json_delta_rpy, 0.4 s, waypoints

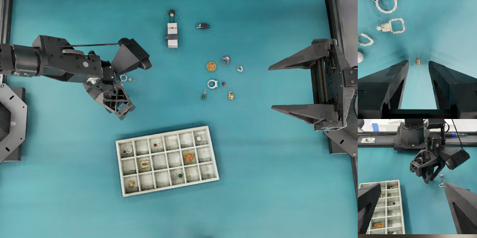R 4 -181 273, 1 100 -9, 100 -1 0, 64. L 59 157 20, 0 1 -100, -74 -67 -1, 20. Camera -152 -8 794, 20 0 -98, -2 -100 0

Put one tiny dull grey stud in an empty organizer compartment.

{"right": {"position": {"x": 0.0, "y": 0.1, "z": 0.4}, "rotation": {"roll": 0.1, "pitch": -0.1, "yaw": 0.0}}, "left": {"position": {"x": -0.4, "y": 0.8, "z": -9.8}, "rotation": {"roll": 0.2, "pitch": 0.1, "yaw": -0.8}, "grip": 0.30}}
